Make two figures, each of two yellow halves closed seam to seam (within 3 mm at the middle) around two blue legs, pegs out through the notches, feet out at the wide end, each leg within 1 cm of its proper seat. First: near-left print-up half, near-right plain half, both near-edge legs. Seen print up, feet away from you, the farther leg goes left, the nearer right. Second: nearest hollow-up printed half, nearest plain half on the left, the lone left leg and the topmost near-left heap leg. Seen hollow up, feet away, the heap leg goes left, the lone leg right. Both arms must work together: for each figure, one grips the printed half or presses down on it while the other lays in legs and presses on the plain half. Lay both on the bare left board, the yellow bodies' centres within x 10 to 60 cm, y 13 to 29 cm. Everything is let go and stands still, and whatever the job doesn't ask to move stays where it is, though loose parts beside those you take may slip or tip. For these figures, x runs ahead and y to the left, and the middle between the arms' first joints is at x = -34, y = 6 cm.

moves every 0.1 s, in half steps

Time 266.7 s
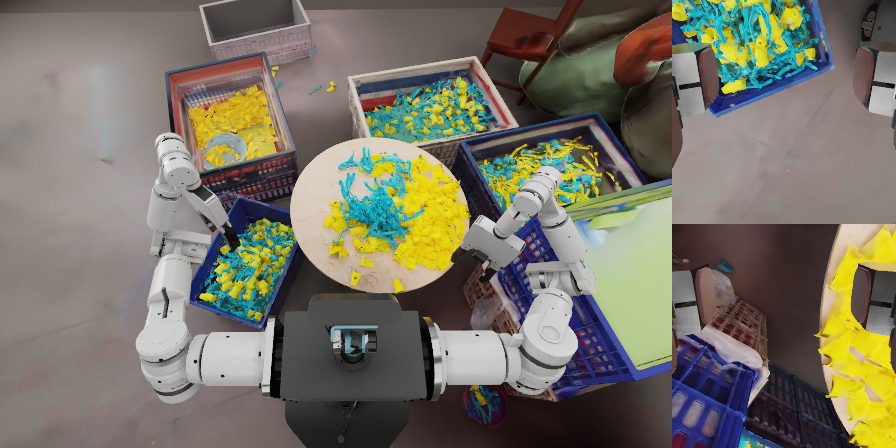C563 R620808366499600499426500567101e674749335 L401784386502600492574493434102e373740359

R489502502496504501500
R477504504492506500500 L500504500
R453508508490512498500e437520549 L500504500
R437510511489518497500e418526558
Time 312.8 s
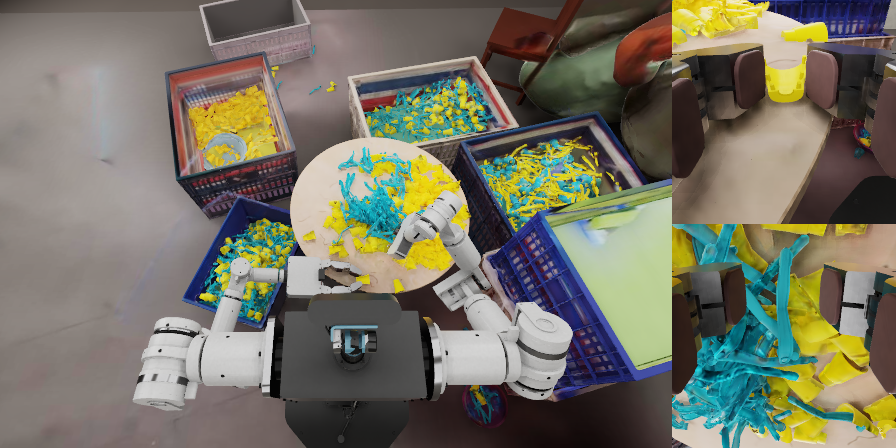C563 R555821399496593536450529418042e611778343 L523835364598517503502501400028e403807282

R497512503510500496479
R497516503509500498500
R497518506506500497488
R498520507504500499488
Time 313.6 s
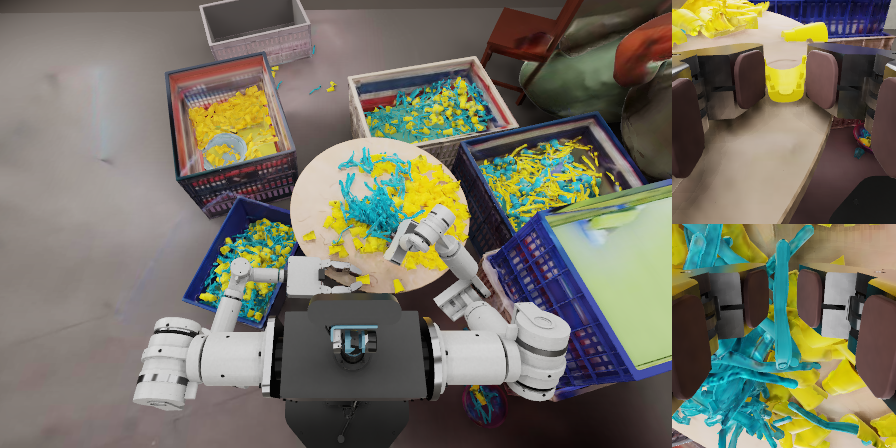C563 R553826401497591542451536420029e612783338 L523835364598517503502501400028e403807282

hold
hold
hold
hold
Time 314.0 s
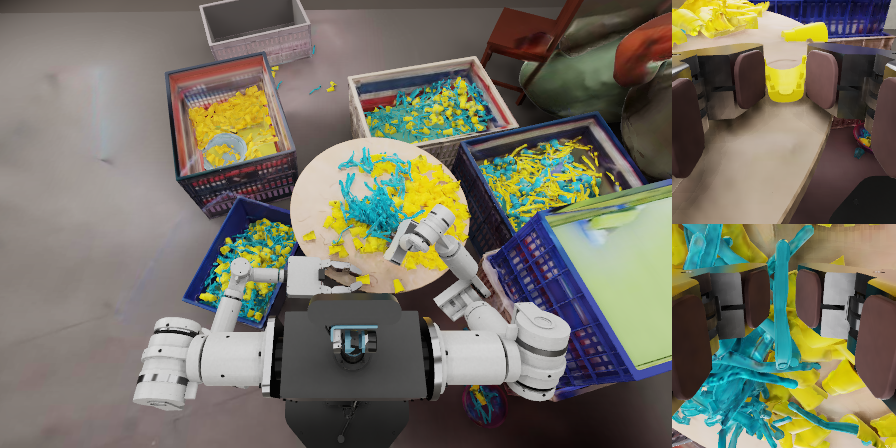C563 R553826401497591542451536420028e612783338 L523835364598517503502501400028e403807282

hold
hold
hold
hold
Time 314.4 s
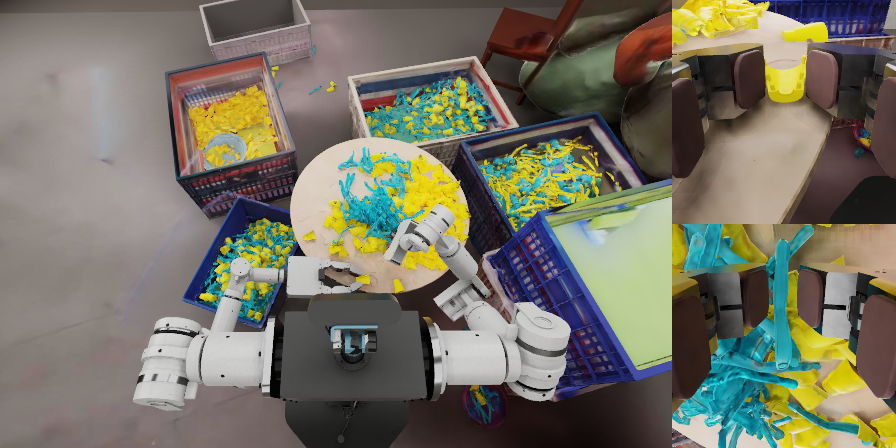C563 R553826401497591542451536420029e612783338 L523835364598517503502501400028e403807282

hold
hold
hold
hold
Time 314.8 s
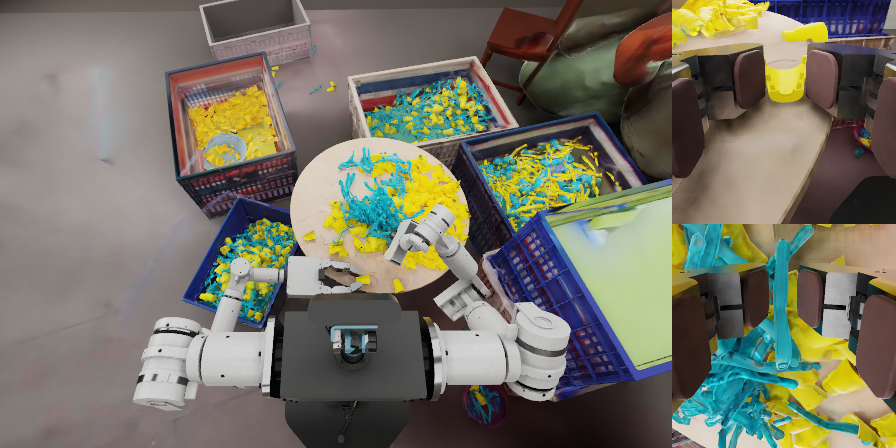C563 R553826401497591542451536420029e612783338 L523835364598517503502501400028e403807282

hold
hold
hold
hold
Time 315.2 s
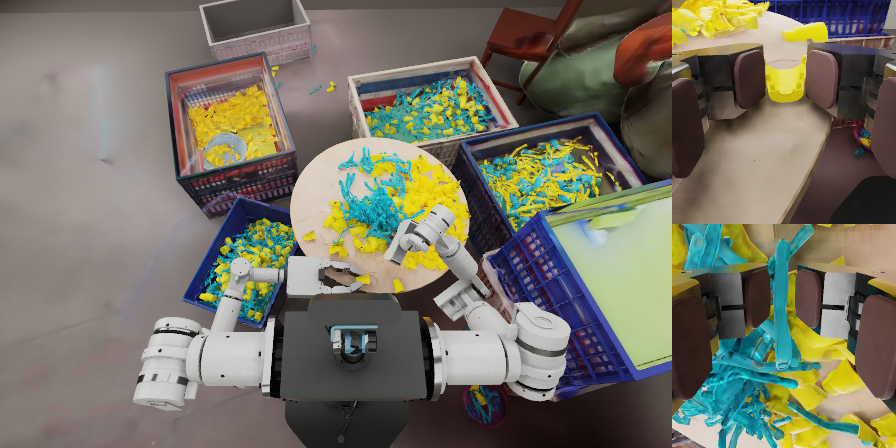C563 R553826401497591542451536420028e612783338 L523835364598517503502501400028e403807282

hold
hold
hold
hold
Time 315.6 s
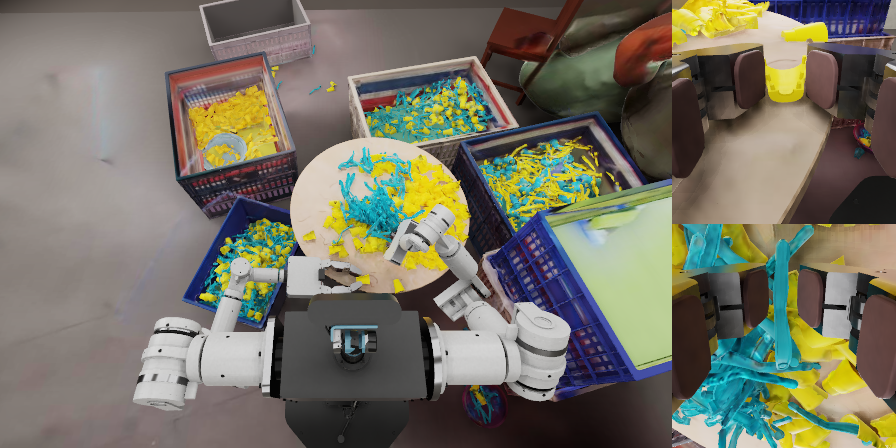C563 R553826401497591542451536420029e612783338 L523835364598517503502501400028e403807282

hold
hold
hold
hold
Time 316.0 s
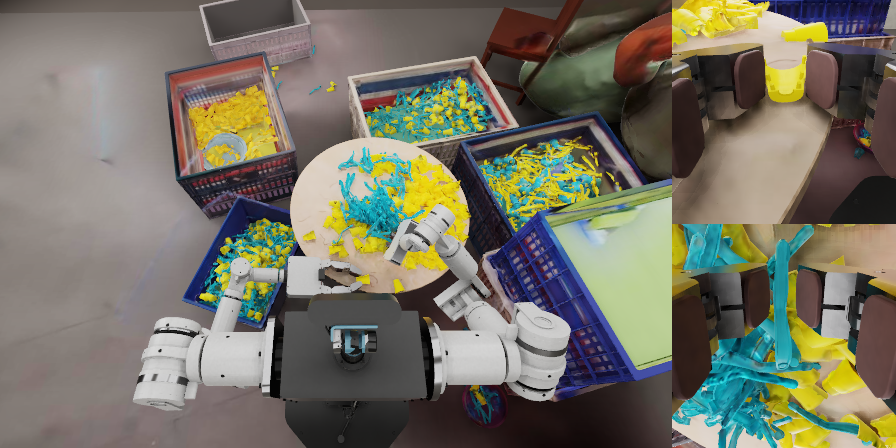C563 R553826401497591542451536420028e612783338 L523835364598517503502501400028e403807282

hold
hold
hold
hold
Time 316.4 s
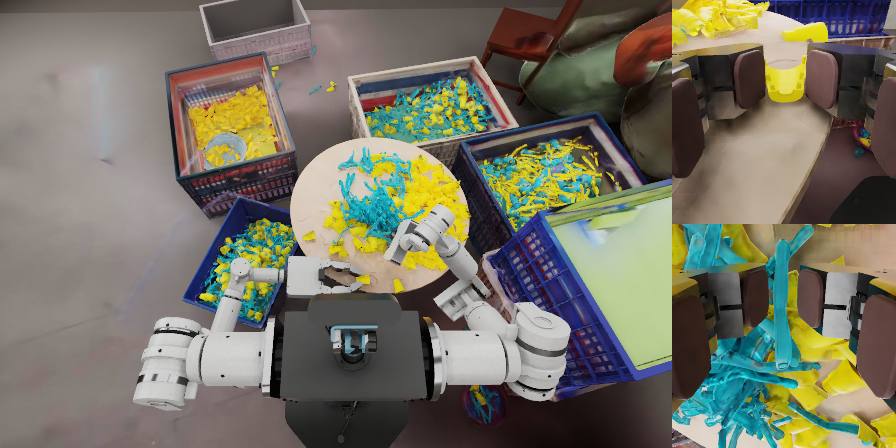C563 R553826401497591542451536420029e612783338 L523835364598517503502501400028e403807282

hold
hold
hold
hold
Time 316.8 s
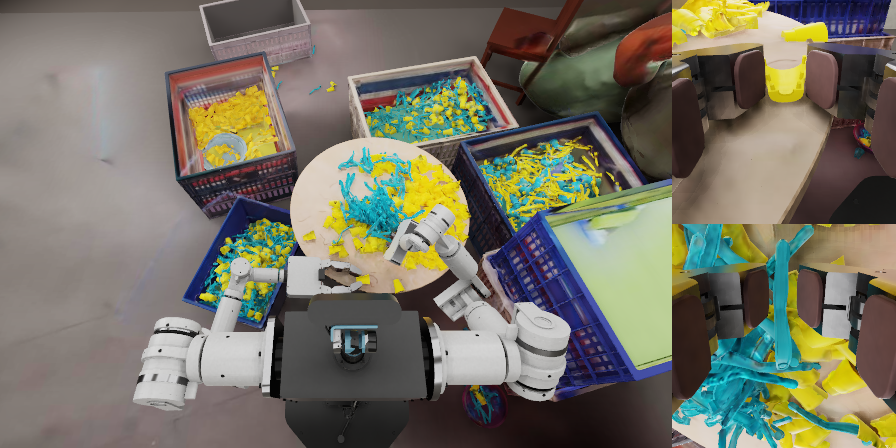C563 R553826401497591542451536420028e612783338 L523835364598517503502501400028e403807282

hold
hold
hold
hold
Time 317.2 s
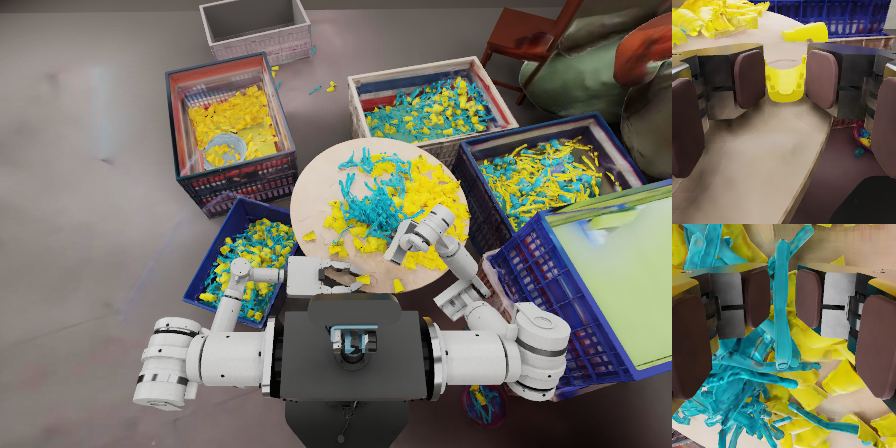C563 R553826401497591542451536420028e612783338 L523835364598517503502501400028e403807282

hold
hold
hold
hold
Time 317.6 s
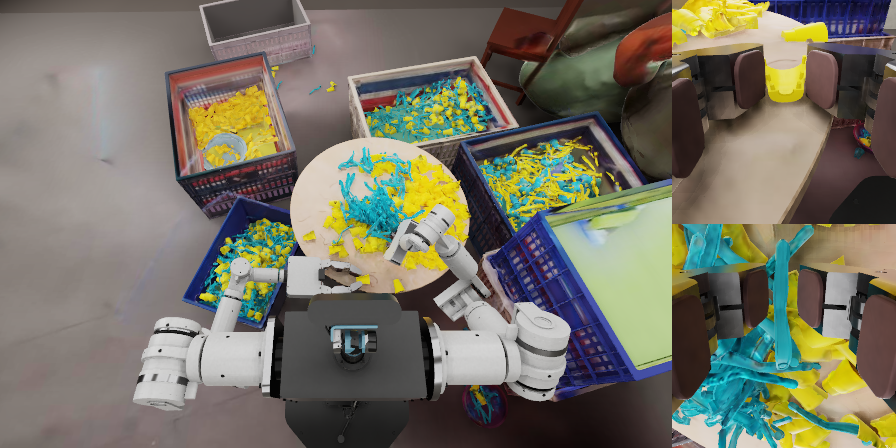C563 R553826401497591542451536420030e612783338 L523835364598517503502501400028e403807282

hold
hold
hold
R501502501
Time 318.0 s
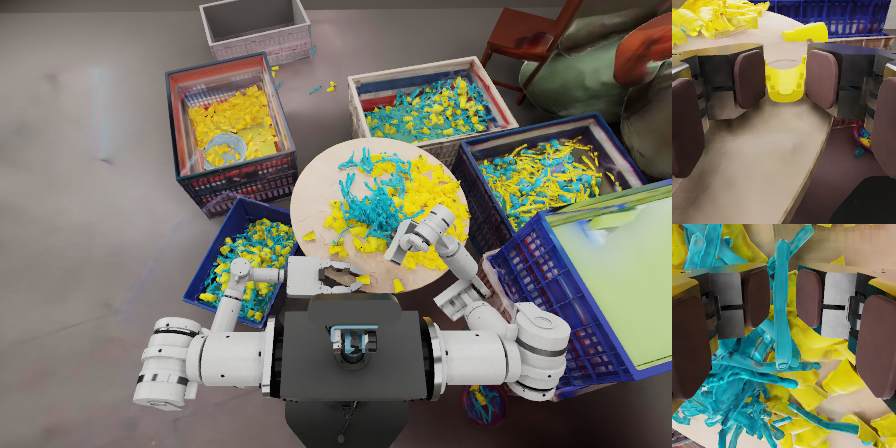C563 R553826401497591542451536420028e612783338 L523835364598517503502501400028e403807282

R503502503
R504504502497500500500
R503504503
R501502504
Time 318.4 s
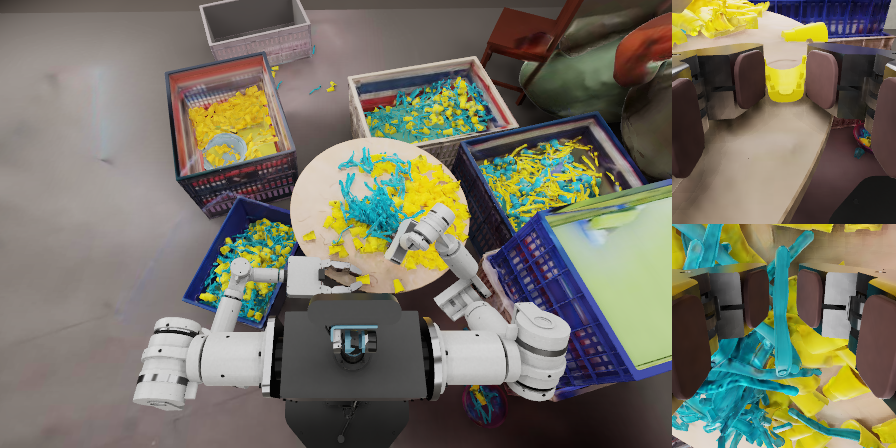C563 R554828401497591541451535420029e612783338 L523835364598517503502501400028e403807282

R501504501
R500504503
R499506501
R501506501
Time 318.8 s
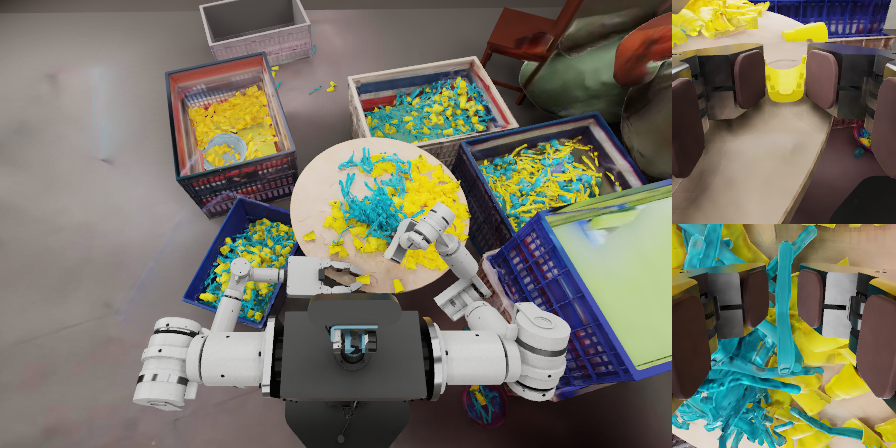C563 R554828402497591541451535420028e612783338 L523835364598517503502501400028e403807282

R501504501
R500504503
R500504503
R501504501
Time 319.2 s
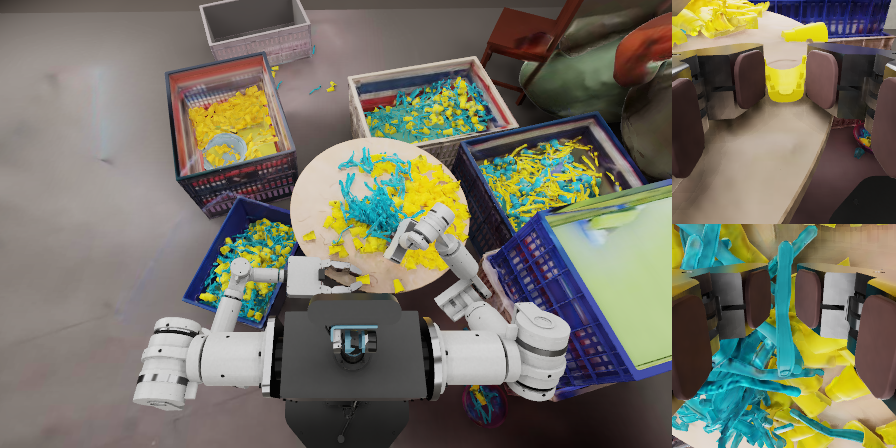C563 R554828402497591541451534420028e613783338 L523835364598517503502501400028e403807282

R500504503
R500504503
R501504501
R501504501
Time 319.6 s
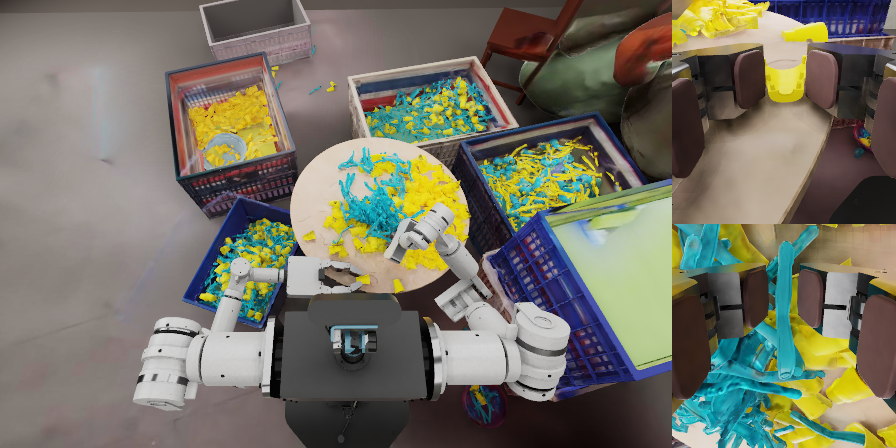C563 R554829403497591541451534420030e613783338 L523835364598517503502501400028e403807282

R500506503
R499504501e508496503
R500504500e510496505
R503504503
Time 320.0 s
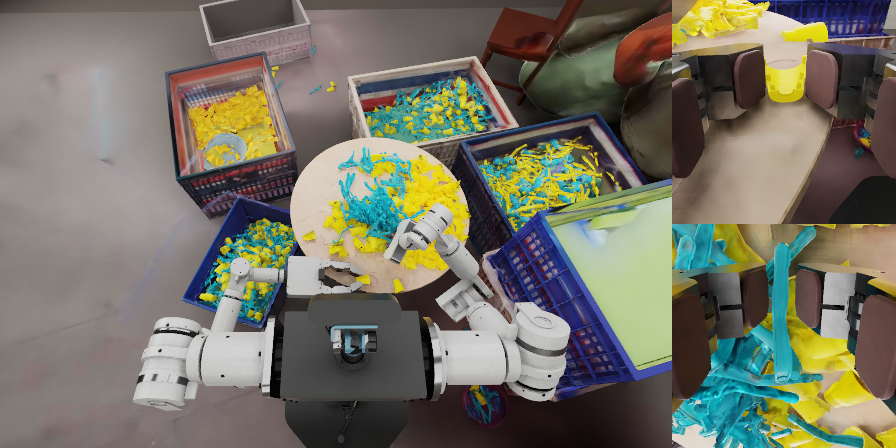C563 R554830403497591541451534420029e614783338 L523835364598517503502501400028e403807282

R501504501
R500500500
R500500500
hold
R501500499
R501496499
R499498499
